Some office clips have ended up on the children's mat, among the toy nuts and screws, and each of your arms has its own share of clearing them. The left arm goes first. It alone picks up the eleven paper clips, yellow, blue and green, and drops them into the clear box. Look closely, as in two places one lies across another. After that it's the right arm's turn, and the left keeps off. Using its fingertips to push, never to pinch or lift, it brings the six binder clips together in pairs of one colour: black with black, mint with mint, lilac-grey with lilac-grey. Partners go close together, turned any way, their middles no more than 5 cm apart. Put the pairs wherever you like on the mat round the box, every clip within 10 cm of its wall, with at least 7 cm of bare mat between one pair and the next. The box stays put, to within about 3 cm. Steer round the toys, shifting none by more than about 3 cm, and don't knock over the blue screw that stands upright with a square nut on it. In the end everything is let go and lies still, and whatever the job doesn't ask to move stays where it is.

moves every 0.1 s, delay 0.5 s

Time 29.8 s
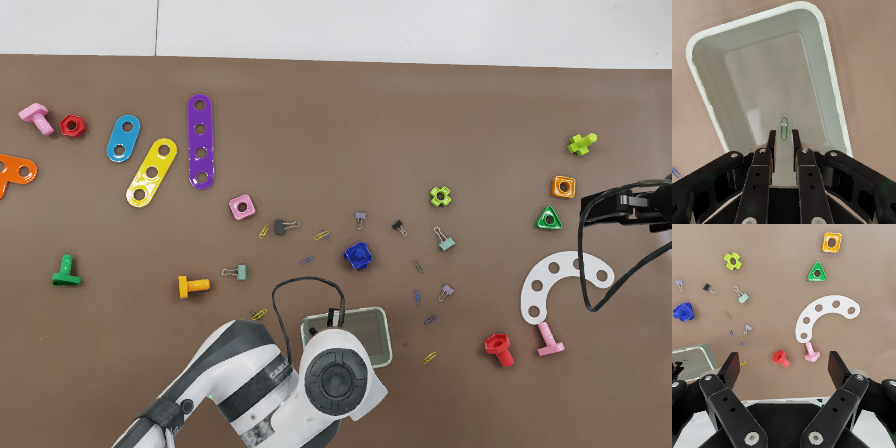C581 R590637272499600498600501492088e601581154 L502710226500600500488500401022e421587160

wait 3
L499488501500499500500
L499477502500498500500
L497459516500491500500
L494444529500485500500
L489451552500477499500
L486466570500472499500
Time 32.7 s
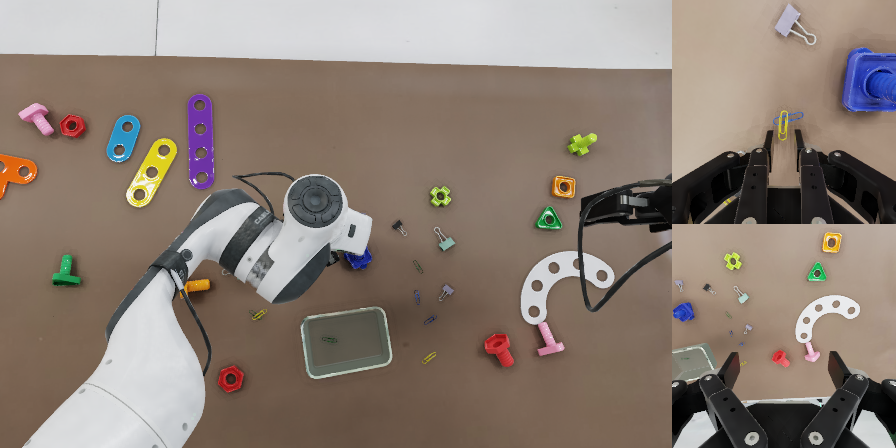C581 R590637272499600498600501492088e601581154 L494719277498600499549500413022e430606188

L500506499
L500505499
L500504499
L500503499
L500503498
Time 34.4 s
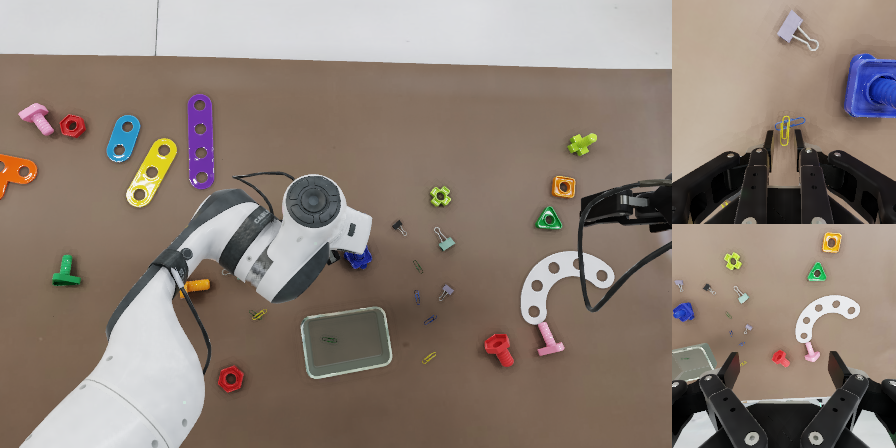C581 R590637272499600498600501492088e601581154 L495720278500600500549500413015e430606189

L498500496
L498500496
L498500496
L498500496
L498500496499500500492
L498500496499500500492
L497500496499500500493
L497500496
L497500496
L497500496
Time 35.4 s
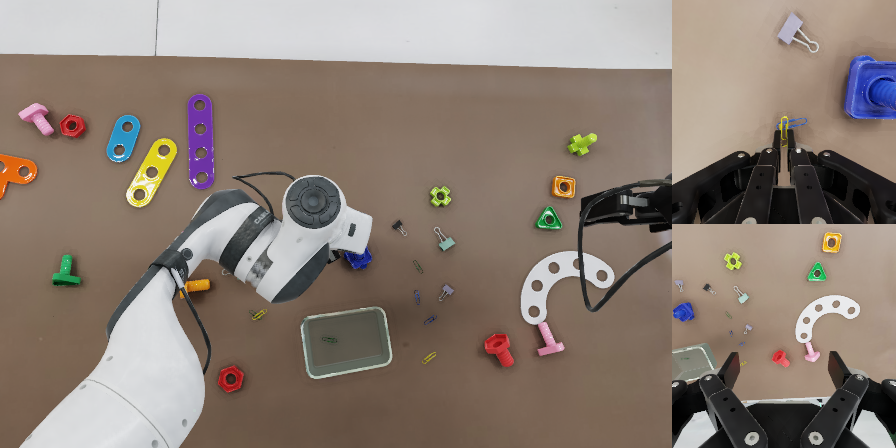C581 R590637272499600498600501492088e601581154 L495720278500600500549500413007e430606189

L497500496
L497500496
L497500496
L497500496
L497488496
L497476496
L499454491
L500432487
L505422468
L510421452
L514434434
L515448421
L515463413
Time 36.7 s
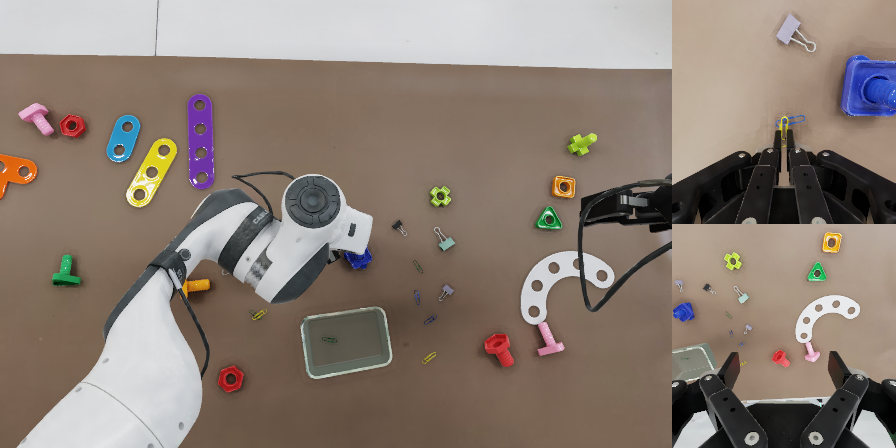C581 R590637272499600498600501492088e601581154 L495715277500600500549500413007e429604186

L514471410
L513488412
L513501416
L510524437
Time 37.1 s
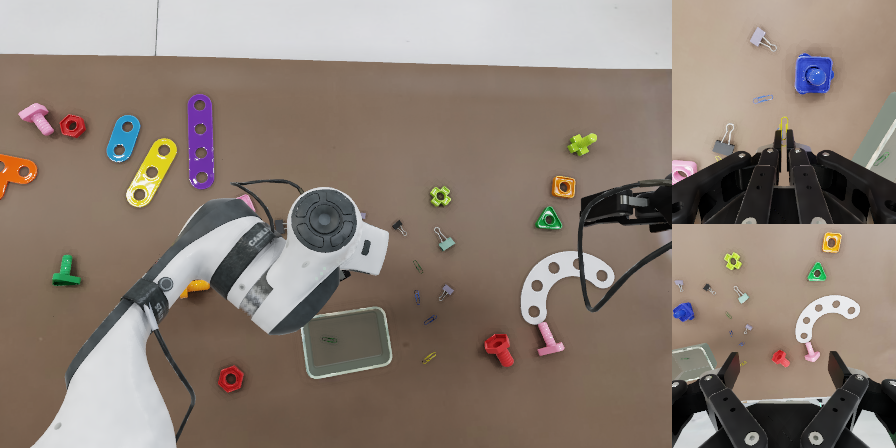C581 R590637272499600498600501492088e601581154 L501695260500600501549501413007e425594174

L506542456499499497493
L502546477498499497493
L500543490498498498493
L503526498
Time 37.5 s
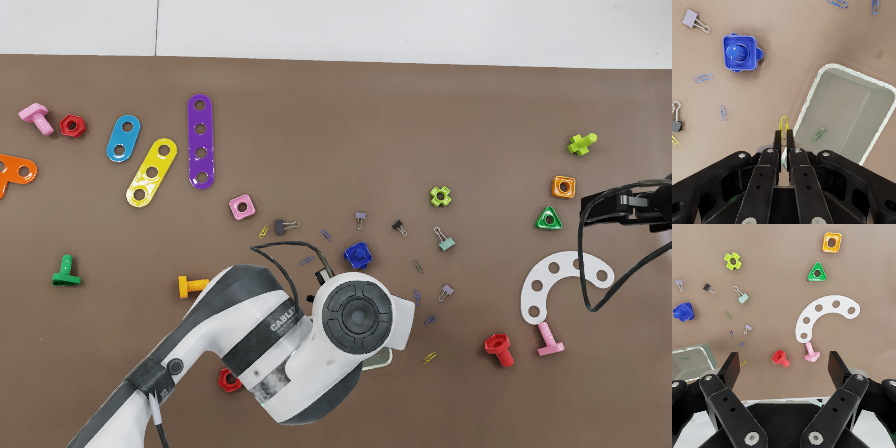C581 R590637272499600498600501492088e601581154 L506693239497600501548502412007e423589164

L506510503
L506499505
L506493506
L506491506
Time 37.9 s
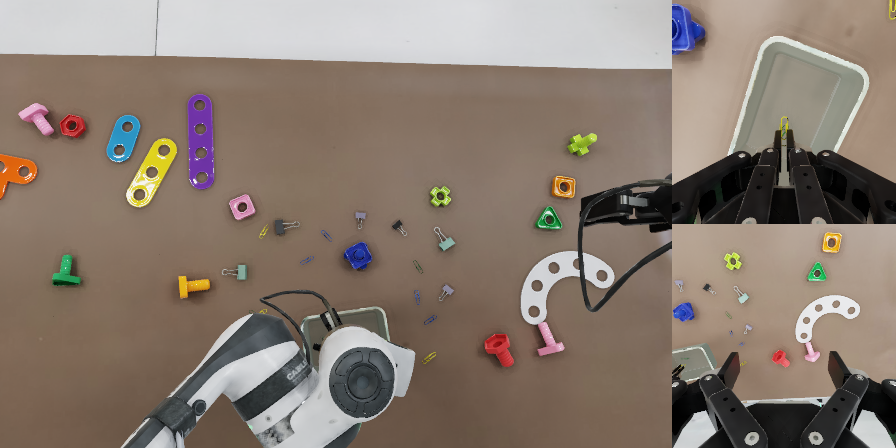C581 R590637272499600498600501492088e601581154 L506707227498600500548501412007e423588161

L506491506
L506492505
L505493504
L503496500
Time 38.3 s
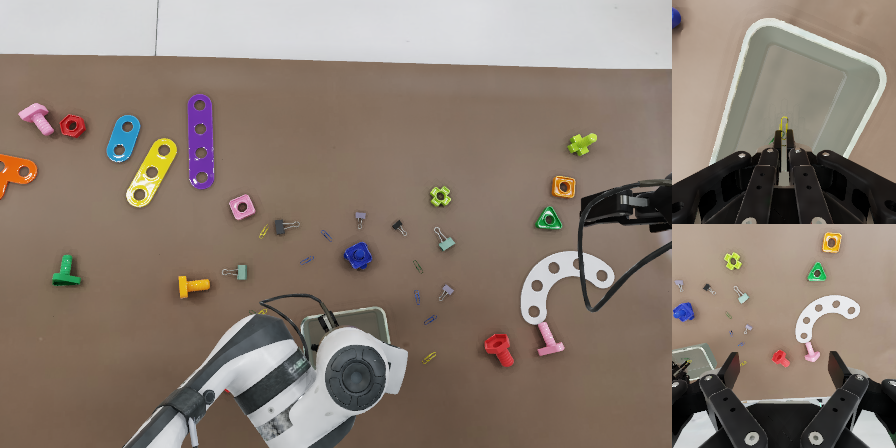C581 R590637272499600498600501492088e601581154 L506712226498600499548500412007e424589163

L502498497
L500500496
L500500496
L500500498
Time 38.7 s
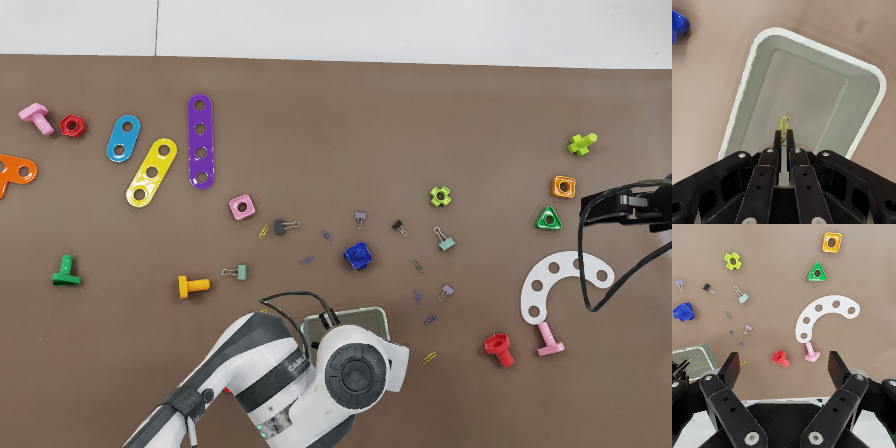C581 R590637272499600498600501492088e601581154 L507710229500600501549501413007e424589163

hold
hold
hold
hold
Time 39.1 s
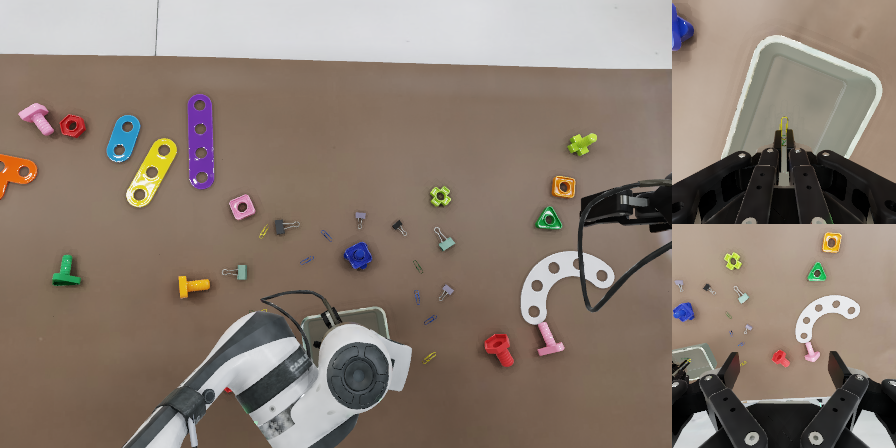C581 R590637272499600498600501492088e601581154 L507710228499600500549500413007e424589163

L500500500500501500515
L500500500500501500515
L500500500500501500515
L500500500500501500505
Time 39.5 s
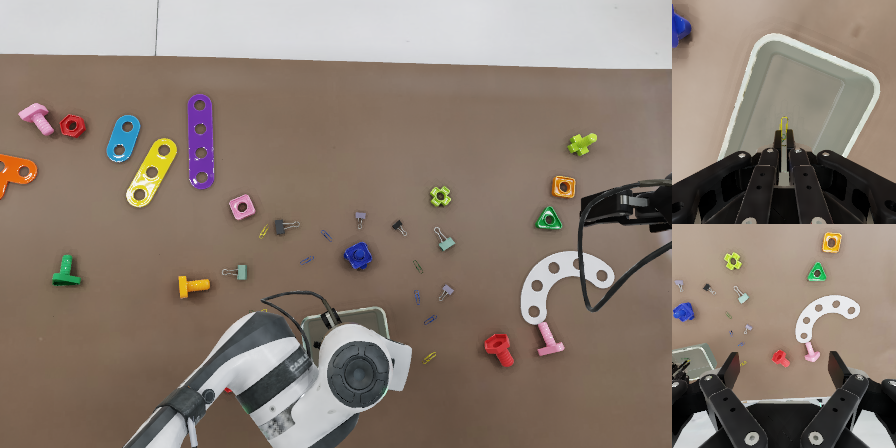C581 R590637272499600498600501492088e601581154 L507710228499600499549500413007e424589163

hold
hold
hold
hold
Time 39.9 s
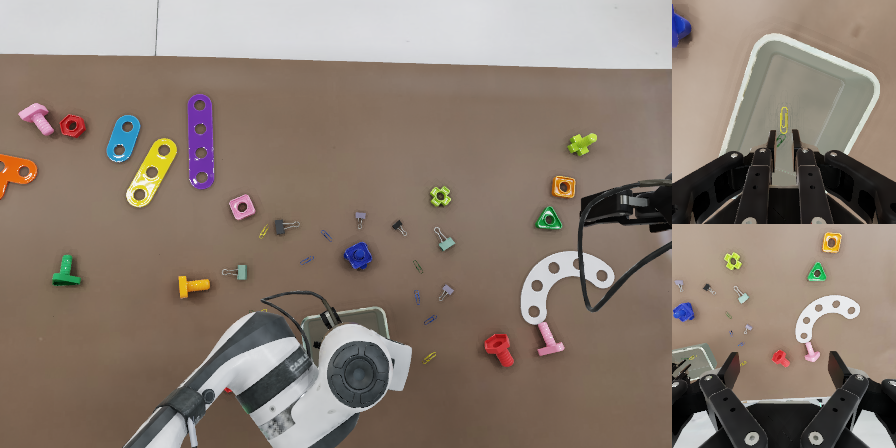C581 R590637272499600498600501492088e601581154 L507710228499600499550500413022e424589163

hold
hold
hold
L500490500500502500500
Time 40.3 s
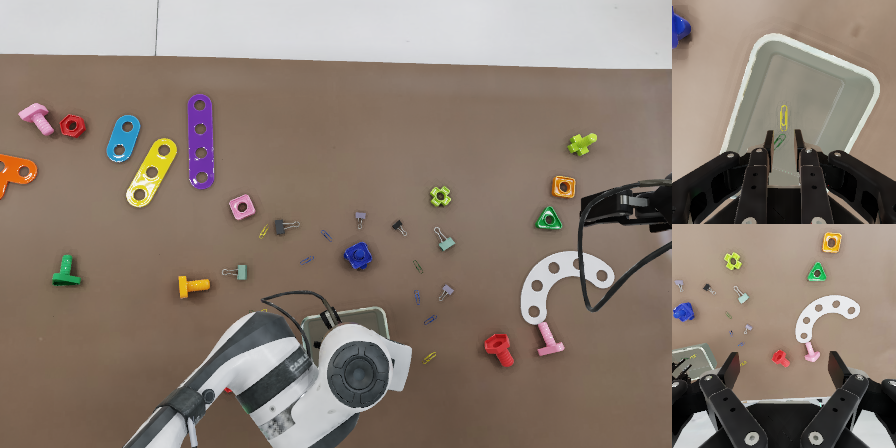C581 R590637272499600498600501492088e601581154 L507710228499600499549500413022e424589163

L500479501500504500500
L498462511500515499500
L496447520500525499500
L491456540501536499500
L487471557501544499500
L485494565501548499500
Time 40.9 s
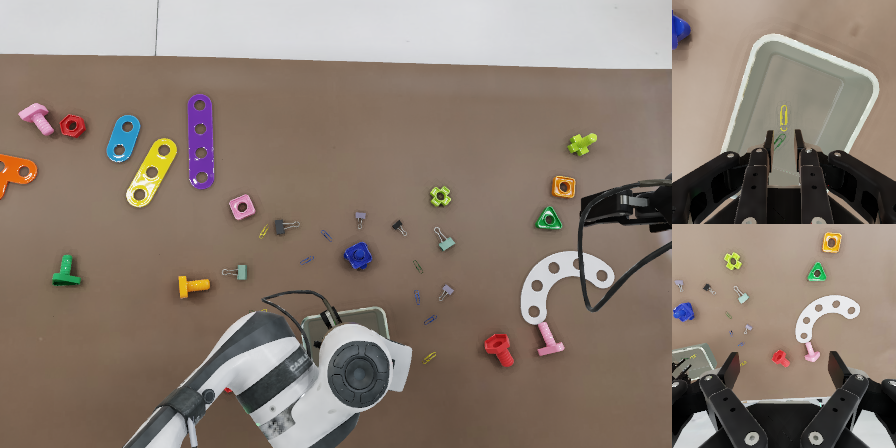C581 R590637272499600498600501492088e601581154 L508708228499600499546500411022e424588162

L487512569500551500500
L490525572500552501500
L493531574500552501500
L494535579501549502500
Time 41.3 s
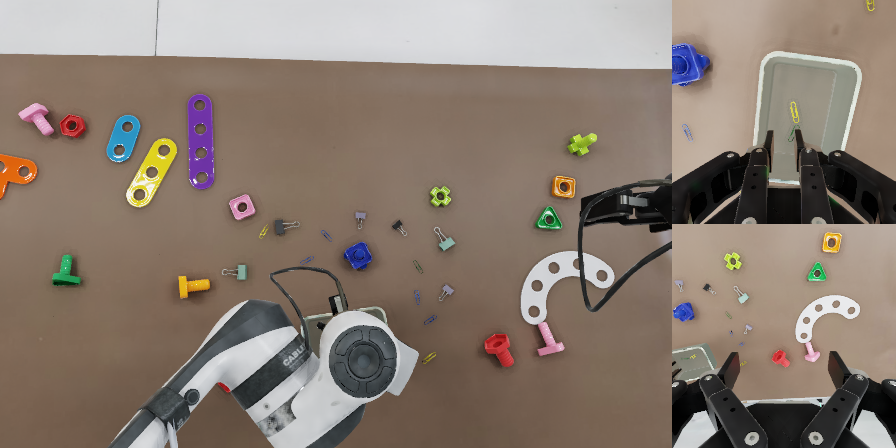C581 R590637272499600498600501492088e601581154 L506695239500600500509500400022e422589164

L493537582502546502500
L495543567502533502500
L498548551502522502500
L501544530502511502500
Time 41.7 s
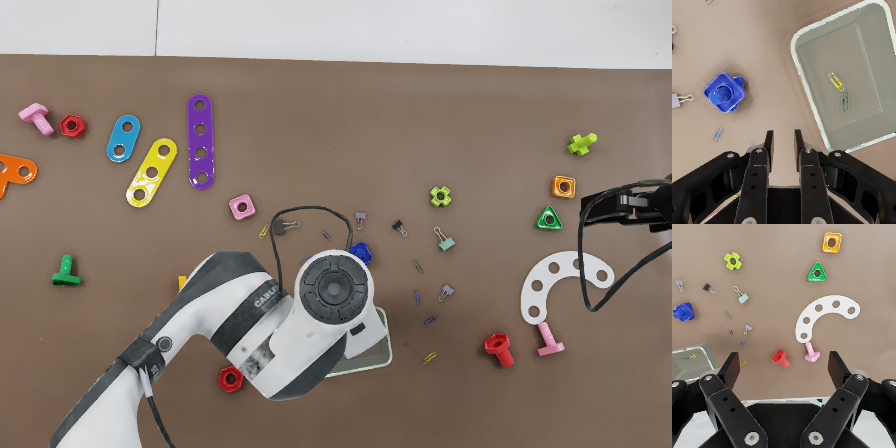C581 R590637272499600498600501492088e601581154 L502698255502600499463499407022e423593173

L504537518502506501500
L505521512503503501500
L503509510504502501500
L502502510504501501500
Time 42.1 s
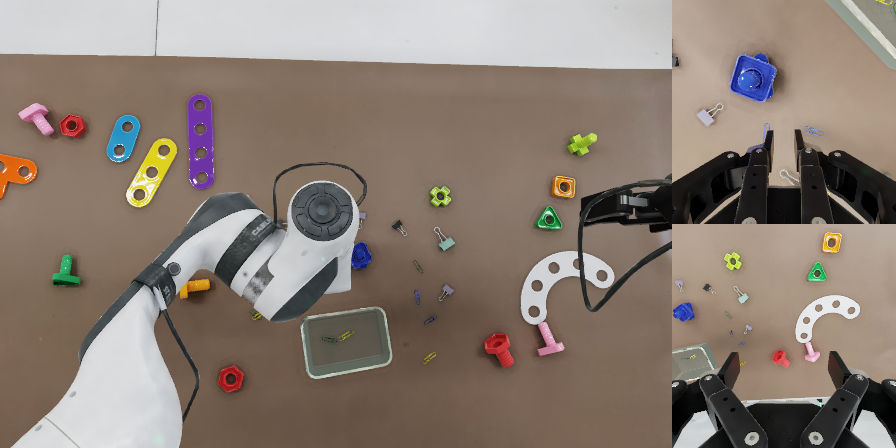C581 R590637272499600498600501492088e601581154 L498710274501600498431499428022e427602186

L501499510504501500500
L500500509504501500500
L500501508504501501500
L500503507503500500500
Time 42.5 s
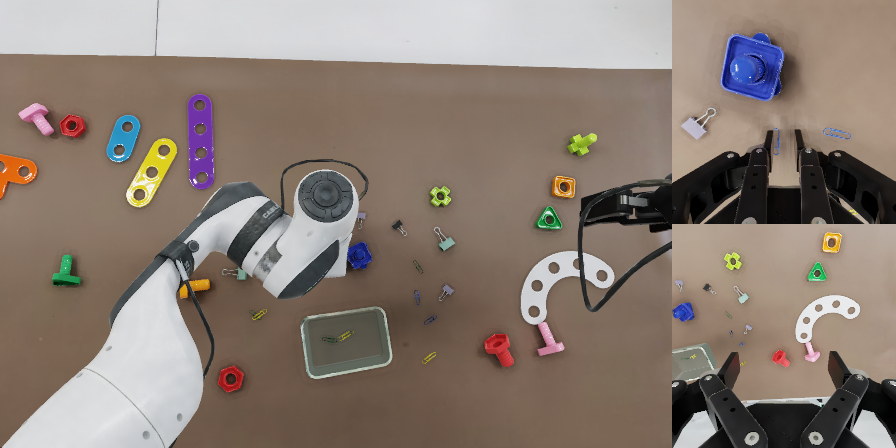C581 R590637272499600498600501492088e601581154 L499719276500600496428497431022e429608191

L500505504
L500507503
L499507501
L499507501
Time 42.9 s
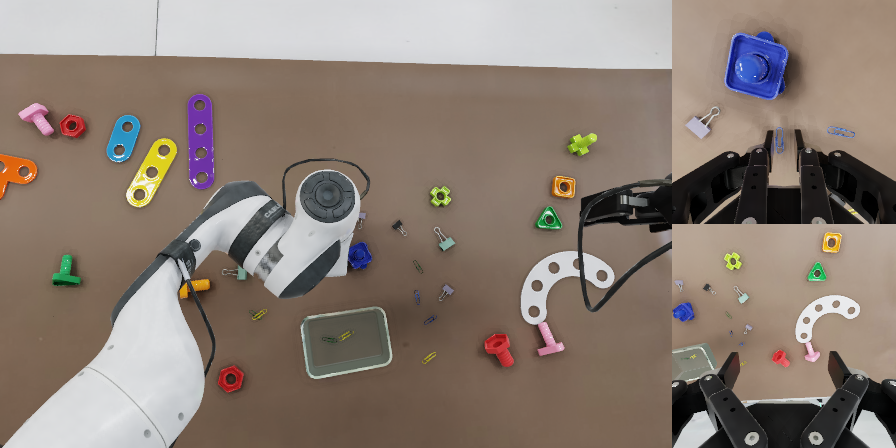C581 R590637272499600498600501492088e601581154 L500718277500600498427499432022e429608192

L500506500
L500505500
L499504500
L499503500
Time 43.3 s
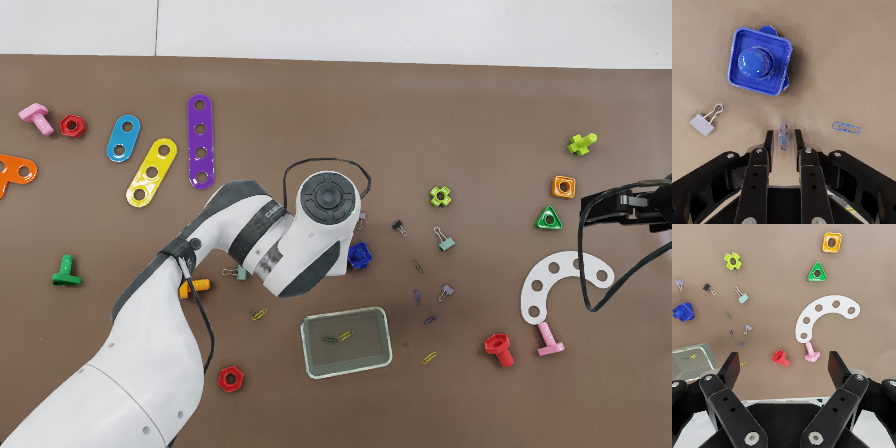C581 R590637272499600498600501492088e601581154 L500719278500600499426500433022e428609192

L499502500
L499502500
L499502499
hold
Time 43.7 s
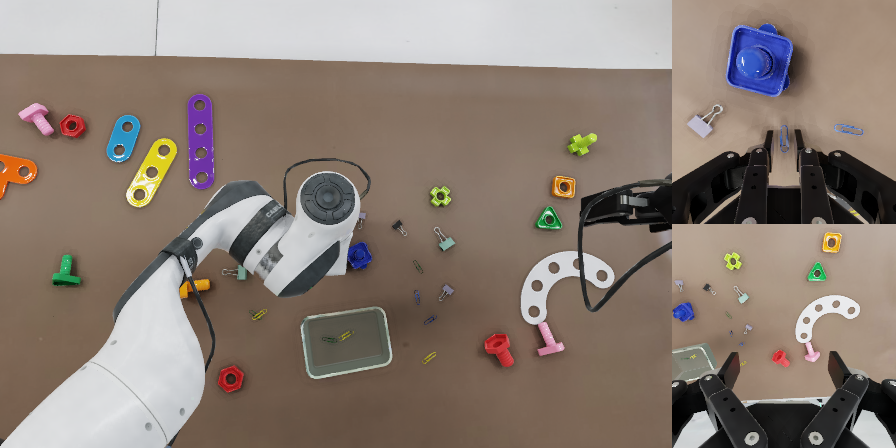C581 R590637272499600498600501492088e601581154 L500720278500600499426500433022e428609193

hold
hold
hold
hold
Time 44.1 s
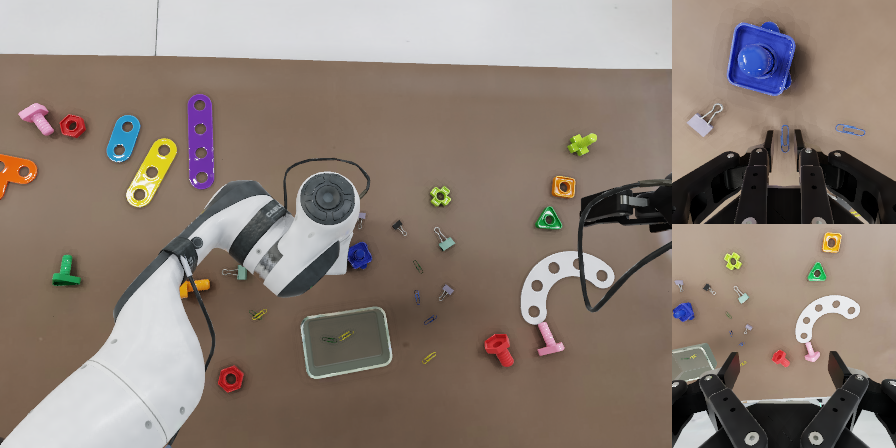C581 R590637272499600498600501492088e601581154 L500720278500600500427500432022e428609193

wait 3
L499501498500501501485
L499501498500501501485
L499501498500500500487
hold
hold
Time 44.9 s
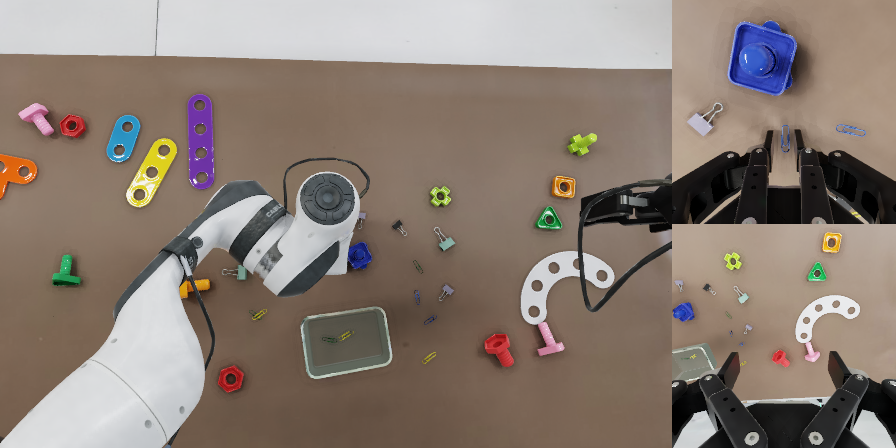C581 R590637272499600498600501492088e601581154 L500720278500600500427500431022e428609193

hold
hold
hold
hold
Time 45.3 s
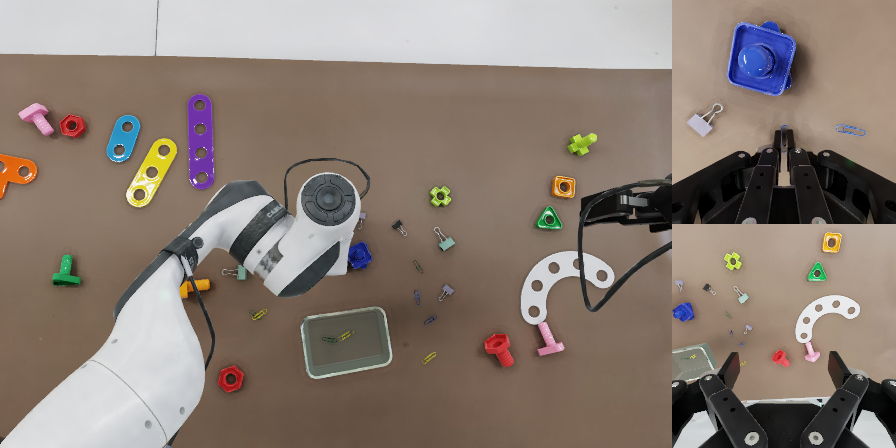C581 R590637272499600498600501492088e601581154 L500720278500600500427500432008e428609193

hold
L499501498500500500492
L499501499500500500492
L499501499500500500493
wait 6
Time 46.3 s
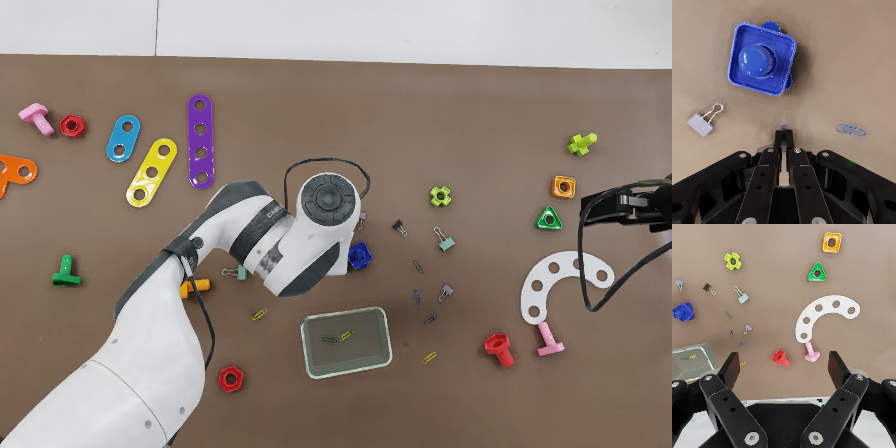C581 R590637272499600498600501492088e601581154 L500720278500600500427500432006e428608192

hold
L499487498
L499474497
L502456481
L504439464
L506433441
L506433423
L505442411
L504450405
L504464402497499500494
L505475402497498500494
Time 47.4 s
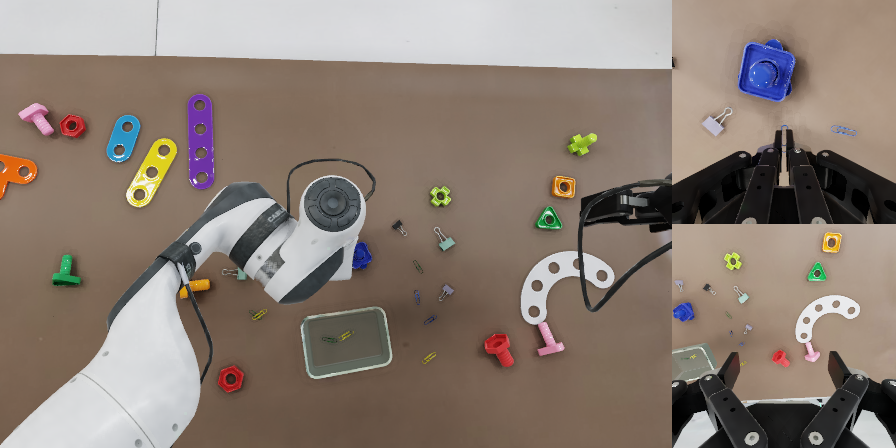C581 R590637272499600498600501492088e601581154 L503710274501600501427501432006e427604187

L502506421497498500494
L501532441498498499494
L500546466498498498494
L499549483497498497494
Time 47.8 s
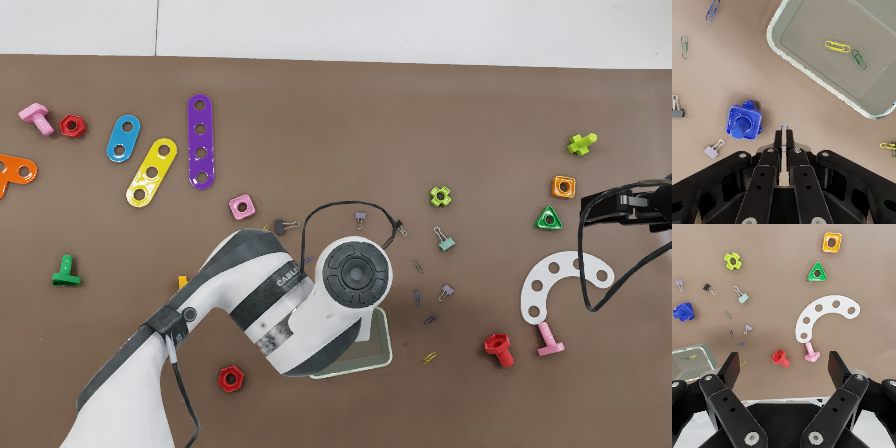C581 R590637272499600498600501492088e601581154 L507697250500600502426501433006e423593173

L500531495498499498494
L503514501
L504501505
L504494506
